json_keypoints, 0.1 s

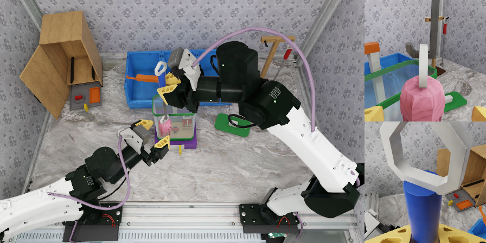R 203 40 470, 23 94 -26, 97 -23 2, 16. L 185 65 285, 72 -69 1, -69 -72 1, 64. Camera -153 -5 943, 49 0 -87, 0 -100 0
{"right": {"points": [176.0, -72.7, 500.8, 186.1, 44.1, 469.8, 220.8, 35.8, 470.3]}, "left": {"points": [98.5, 148.1, 284.3, 156.1, 34.8, 285.4, 214.2, 95.4, 284.9]}}

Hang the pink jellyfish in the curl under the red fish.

{"right": {"points": [175.0, -74.0, 501.4, 193.3, 41.0, 470.7, 212.7, 36.3, 471.1]}, "left": {"points": [112.1, 138.2, 290.4, 167.8, 24.2, 298.4, 226.8, 84.0, 297.3]}}
